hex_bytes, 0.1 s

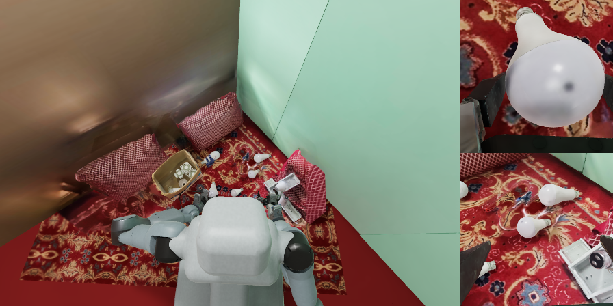R 227 1224 277, -10 56 82, 99 0 11, 101. L -122 1397 290, 36 75 55, 93 -24 -28, 82. Camera 1464, 0 92 40, 100 0 0

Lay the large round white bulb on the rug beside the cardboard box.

8008008008008008000007A77CE80B800800800977
